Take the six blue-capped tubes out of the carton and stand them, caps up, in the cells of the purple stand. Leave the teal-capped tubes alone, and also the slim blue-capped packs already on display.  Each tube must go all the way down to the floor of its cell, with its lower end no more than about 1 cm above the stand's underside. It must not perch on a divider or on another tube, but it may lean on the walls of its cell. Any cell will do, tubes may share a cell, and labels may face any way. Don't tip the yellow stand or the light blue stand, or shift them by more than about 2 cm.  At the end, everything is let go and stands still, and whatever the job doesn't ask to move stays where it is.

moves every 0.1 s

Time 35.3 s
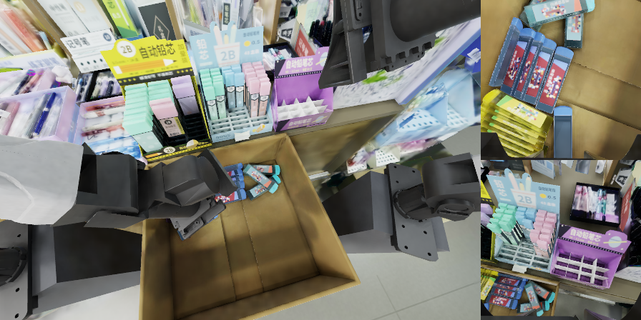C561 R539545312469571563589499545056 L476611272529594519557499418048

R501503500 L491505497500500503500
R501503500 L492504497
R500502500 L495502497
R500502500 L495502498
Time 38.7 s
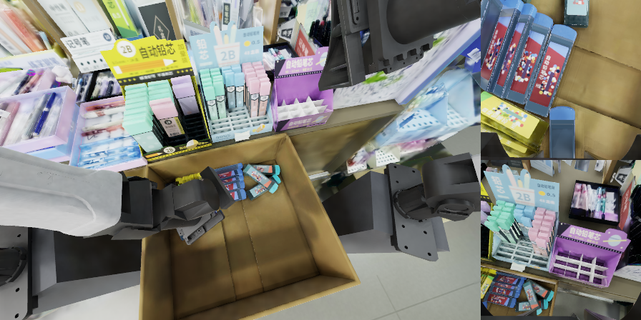C561 R539546312470572562589498545056 L474626270529594519557500418048

L496510499
L496509500
L497507500
L497507500
L497506500
L497506500
L497506500
L497506501
L497506501
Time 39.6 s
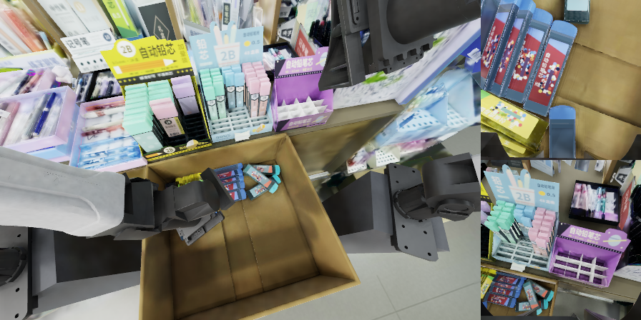C561 R539546312470572562589498545056 L474627270528594519557500418048

L497506500
L498505501
L498505501
L498505501
L498505501
L498505501
L498504501
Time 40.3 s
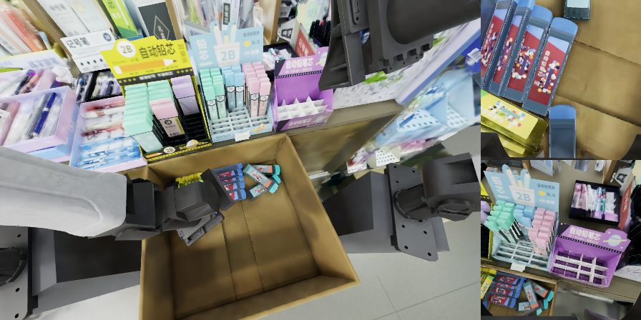C561 R539546312470572562589498545056 L473627270527594519557500418047

L499503501
L499503501
L499503501
L499503501
L499503501
L499503501
L499503501
L499503501
L499503501
L499503501
L499503501
L499503501
L499503501
L499503501
R497499495502494502500 L499503501500500501470
R494498490503489505500 L499503501500500501470
R493498486504484506500 L498489501500500501483
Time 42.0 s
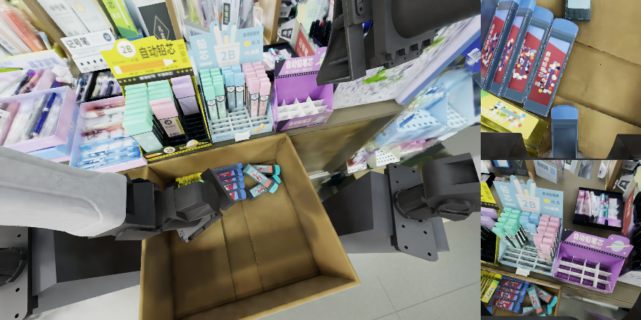C561 R537543312464568564588502548056 L473627270527594519557500418027

R496504480503481504500 L498477501499500501491
R495510478503479501500 L504463504501503495491
R494512478503478501500 L516451508504506486491
R494512479503478501500 L523443512506509479490
